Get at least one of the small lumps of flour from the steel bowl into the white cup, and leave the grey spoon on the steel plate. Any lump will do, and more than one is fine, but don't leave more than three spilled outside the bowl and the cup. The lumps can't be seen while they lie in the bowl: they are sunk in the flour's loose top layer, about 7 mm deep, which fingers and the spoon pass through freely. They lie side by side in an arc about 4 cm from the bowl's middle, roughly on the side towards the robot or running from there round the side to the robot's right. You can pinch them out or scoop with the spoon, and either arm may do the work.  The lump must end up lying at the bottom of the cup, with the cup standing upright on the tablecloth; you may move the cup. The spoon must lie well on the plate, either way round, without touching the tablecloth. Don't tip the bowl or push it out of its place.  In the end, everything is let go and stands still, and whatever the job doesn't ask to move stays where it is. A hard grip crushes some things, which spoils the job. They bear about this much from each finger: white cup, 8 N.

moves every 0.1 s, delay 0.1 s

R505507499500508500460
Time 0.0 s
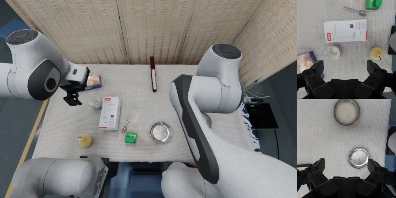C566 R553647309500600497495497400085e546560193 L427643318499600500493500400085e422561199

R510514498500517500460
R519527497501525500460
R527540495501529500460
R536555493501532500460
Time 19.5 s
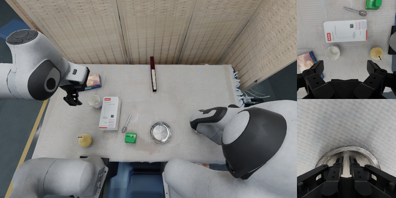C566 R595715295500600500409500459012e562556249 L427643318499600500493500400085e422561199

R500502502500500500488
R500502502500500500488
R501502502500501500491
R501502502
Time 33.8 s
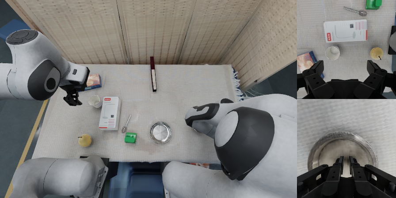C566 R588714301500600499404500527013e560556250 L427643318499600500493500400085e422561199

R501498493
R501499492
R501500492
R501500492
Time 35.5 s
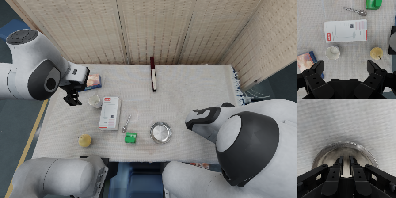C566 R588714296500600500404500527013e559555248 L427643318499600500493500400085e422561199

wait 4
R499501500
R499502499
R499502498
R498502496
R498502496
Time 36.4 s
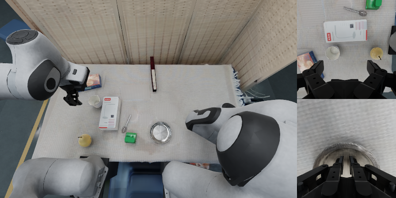C566 R589714296500600500404500527013e560555248 L427643318499600500493500400085e422561199

R498501496
R498501496
R499501496
R499501496
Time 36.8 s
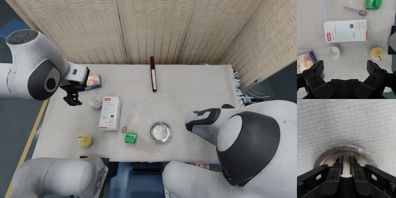C566 R588714295500600500404500527013e560555248 L427643318499600500493500400085e422561199

R498501496
R498501496
R498501497
R499502497
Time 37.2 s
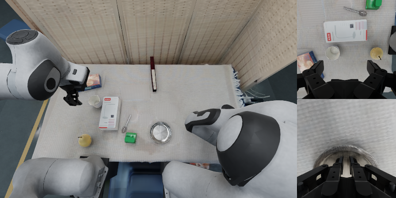C566 R588714294500600500404500527013e560555248 L427643318499600500493500400085e422561199

R499502498
R499502498
R499503498
R499503499
R499503499
R499502499
R500502499
R500502499
R500502500
R500502500
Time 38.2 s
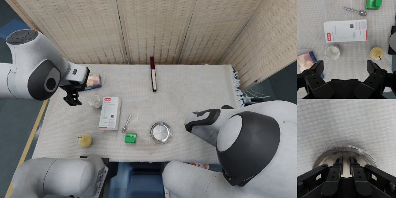C566 R588715294500600500404500527013e560555248 L427643318499600500493500400085e422561199

R500502500
R500502500
R500502500500500500488
R500502500500500500488
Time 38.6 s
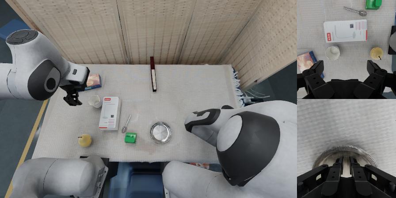C566 R588715294500600500404500527011e560555248 L427643318499600500493500400085e422561199

R500502500500500500490
R500502500500500500494
R500502500499500500494
R500502500499500500494
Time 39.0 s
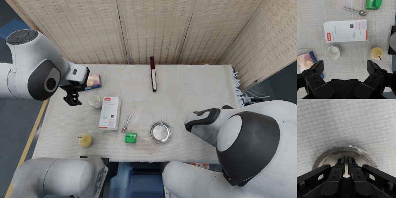C566 R588715294500600500404500527006e560555248 L427643318499600500493500400085e422561199

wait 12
R500493501 L492500498
R500485502 L485499496
R497468504 L470498493
R494453507 L457497490
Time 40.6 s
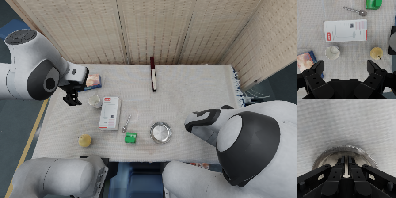C566 R588714294500600500404500526006e559555246 L426643318500600500494500400085e422561199

R473449513 L446496486
R452451518 L440496484
R430462519 L439496482
R417473517 L439496482
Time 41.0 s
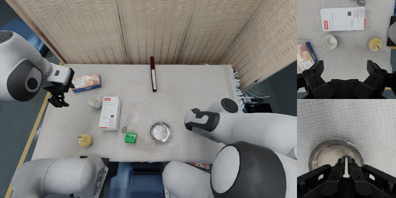C566 R581705298499600499404500526006e553553235 L411643315500600500495500400085e422562197

R413480515501495499494 L440496482
R414483514500489500494 L441496482
R417484515500484500494 L441495483
R418484516500482500494 L440493484
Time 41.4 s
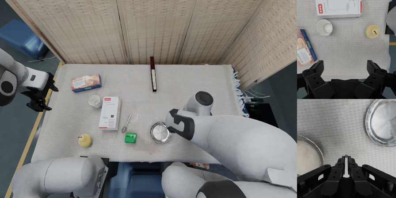C566 R555701304500600500402500518006e546552229 L393643311500600501495501400085e423563195

R419483519500481500494 L439492485
R418483521499480500494 L438492486
R417485522499479500494 L441493488
R416487522498478500494 L445494490
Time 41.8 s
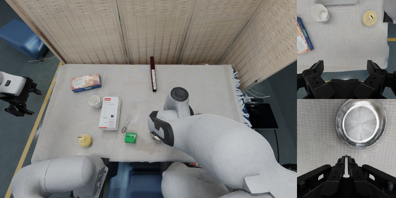C566 R531698308500600502400500495006e543552229 L376641306500600502495502400085e423563195

R416490522497477500494 L453495492497501500500
R416491522497476500494 L459496494497501500500
R417491523497475499494 L468497496497502500500
R418491524498474499494 L475497497497502501500
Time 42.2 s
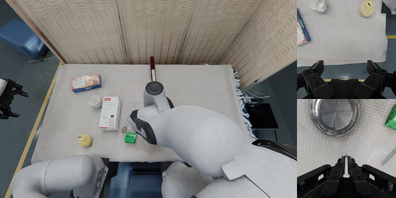C566 R506695314499600502405500470006e540553235 L363640303501600502495502400085e422562198

R419491525498473498494 L483498498498501501500
R419491526498473498494 L488497498
R419491527498473498494 L491498498
R419492527498473498494 L492497498
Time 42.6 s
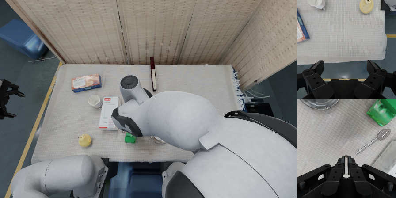C566 R482693319498600502416499445006e536556246 L360640303501600501495501400085e421561200

R419492528498473497494 L492498498
R419492528499473497494 L492498498
R419492529499473497494 L493498499
R419492530500473497494 L495499499
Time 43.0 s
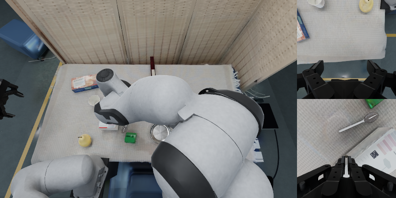C566 R457692324497600500435498424006e530561259 L359640303500600501494501400085e421560200

R422492529500473496494 L498499499
R425492529501474496494
R433492527501474496494
R441491526501475496494
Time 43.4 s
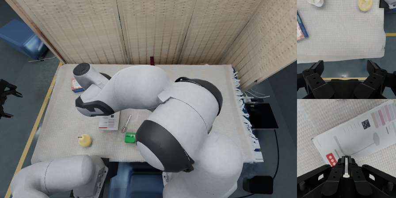C566 R434691329497600499458498409006e521570270 L358640302500600500494500400085e421560201

R452491524501476496494
R460491522502477497494
R471491519503477497494
R480490516503478496494
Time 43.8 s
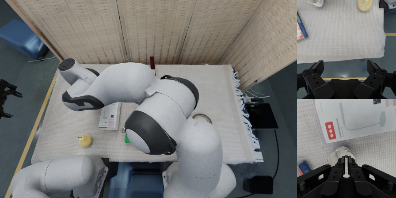C566 R420691333497600498482497402006e515578277 L358640302500600500494500400085e421560201

R489490512503484496494
R494489510503491496494
R498488509503496496494
R500488507503498495494
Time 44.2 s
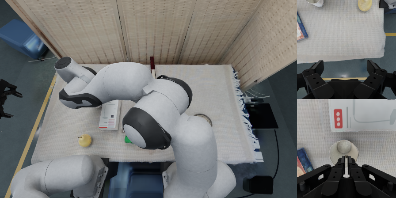C566 R416691335496600497497497400006e512582280 L358640302500600500494500400085e421560201

R501488506503498495494
R501488506503498496494
R500489505503499497494
R500493503502500498494
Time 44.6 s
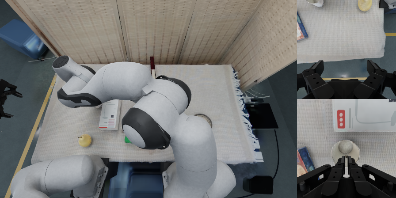C566 R416690336498600498499498400006e512583280 L358640302500600500494500400085e421560201

R501496502
R502499501
R503500500
R502501500
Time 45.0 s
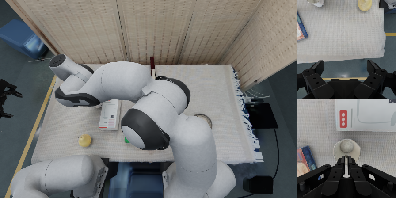C566 R415688337500600499500499400006e512583279 L358640302500600500494500400085e421560201

R502501500
hold
hold
hold
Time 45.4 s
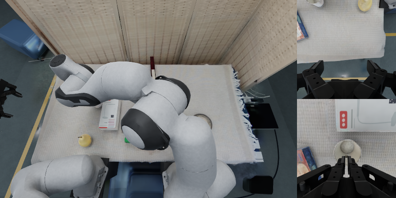C566 R416688337500600500498500400006e511583279 L358639302500600500494500400085e421560201

hold
R501506499
R502512499
R502525499
R501537499
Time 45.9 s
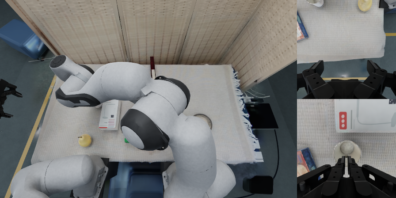C566 R416690337501600500498500400006e511583279 L358639302500600500494500400085e421560201

R498541500
R497541500
R496532501
R496523501
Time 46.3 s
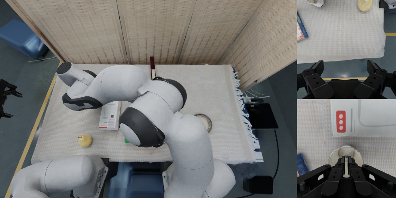C566 R418700336502600499498499400006e509586281 L358640302500600500494500400085e421560201

R495515502
R495511502
R495508502
R495507502
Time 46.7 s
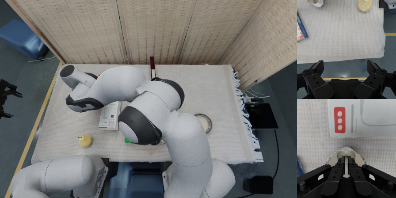C566 R418705336502600499498499400006e508588282 L358640302500600500494500400085e421560201

R495506502
R495505502
R495504502
R495504502
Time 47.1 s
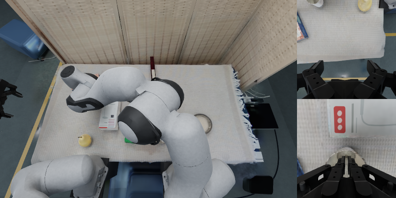C566 R418706336502600499498499400006e508589283 L358640302500600500494500400085e421560201

R496504501
R498503501
hold
hold
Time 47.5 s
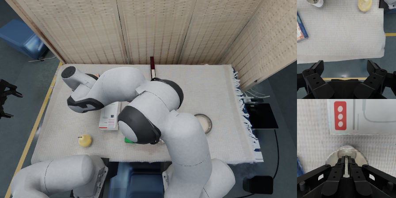C566 R417707336500600500498500400006e508589283 L358640302500600500494500400085e421560201

hold
hold
R500499500500500500514
R500499500500500500506
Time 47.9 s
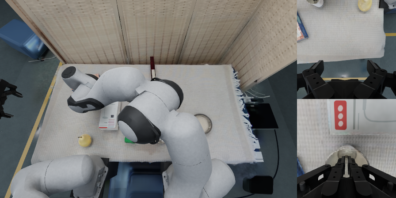C566 R417707336500600500498500400006e508589283 L358640302500600500494500400085e421560201

R500499500500500500506
hold
hold
hold
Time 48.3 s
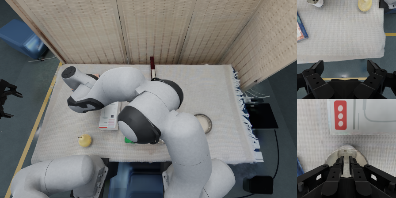C566 R417707336500600500498500400012e508589283 L358640302500600500494500400085e421560201

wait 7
R500492500
R500486500
R501474500
R501464499
R503460497
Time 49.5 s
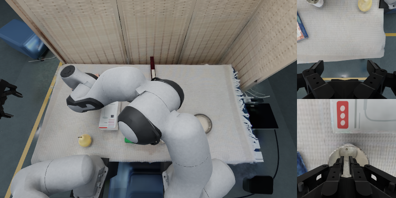C566 R416704337499600501498501400012e509588282 L358640302500600500494500400085e421560201

R504459495
R505465493497500498500
R505472493497500498500
R505483493496499498500
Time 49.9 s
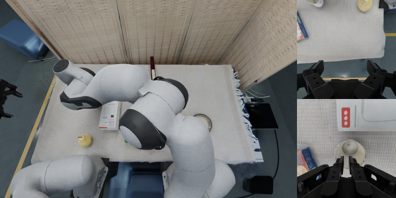C566 R415693338499600504498504400012e510584279 L358640302500600500494500400085e421560201

R505492493496499499500
R504497493496499499500
R504499493495499499500
R504499493495499499500
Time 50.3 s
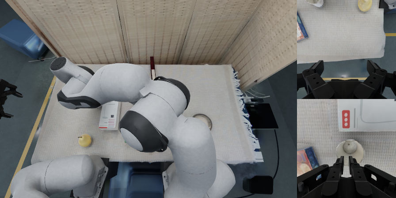C566 R416690338500600504498504400012e511582278 L358640302500600500494500400085e421560201

R504499493496499499500
R503498495497499500500
R501498497
R501498498
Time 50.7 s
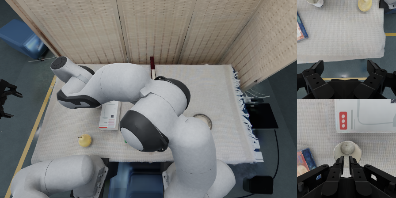C566 R416690337500600501498501400012e511582278 L358640302500600500494500400085e421560201

R501498499
hold
hold
hold
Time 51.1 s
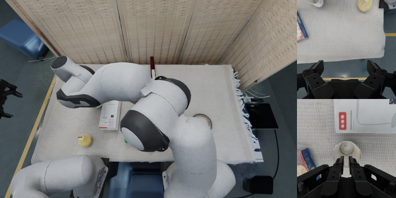C566 R416689336500600500498500400012e511582278 L358640302500600500494500400085e421560201

hold
hold
hold
R508501496500493500511
R516501492500486499511
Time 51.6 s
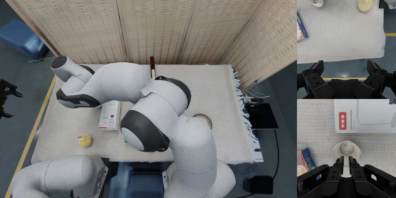C566 R417689336500600500499500400013e512581278 L358640302500600500494500400085e421560201

R530501484500477500508
R541501479501471500500
R555500472501466501500
R566500467502463502500
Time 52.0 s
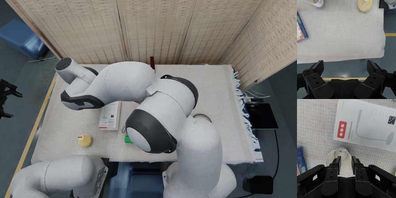C566 R424690332501600498522498403023e516577277 L358640302500600500494500400085e421560201

R574499462502461502500
R578499459503460502500
R576500460503460502500
R573501462504460502500
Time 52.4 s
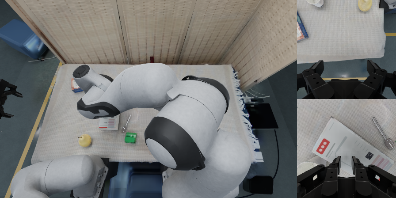C566 R443691322501600496559496419023e527567269 L358640302500600500494500400085e421560201

R564504468504462502500
R556506473505463502500
R544507480505468502500
R534507485505472502500
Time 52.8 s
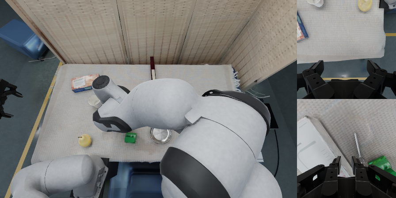C566 R463693311501600496586497448023e534559255 L358640302500600500494500400085e421560201

R522505492505482502500
R513502496504490502500
R505499501504495503500
R499497504503497503500
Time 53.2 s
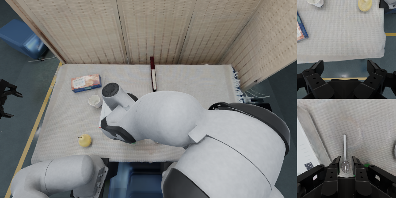C566 R471696307503600497594497465023e534556249 L358640302500600500494500400085e421560201

R496497505503498503500
R494497506503499503500
R494497505503500503500
R494497505503500503500
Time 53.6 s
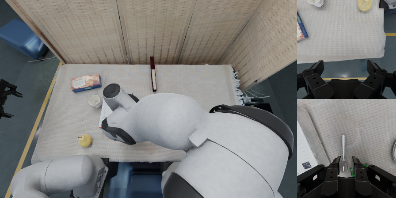C566 R472696306502600498594497467023e534556247 L358640302500600500494500400085e421560201

R495498504502500502500
R497499503
hold
hold
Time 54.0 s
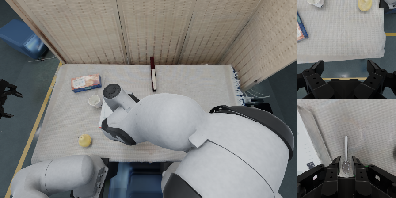C566 R471695308500600500594500467023e534556247 L358640302500600500494500400085e421560201

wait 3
R500506500
R501511500
R501523500
R501533500
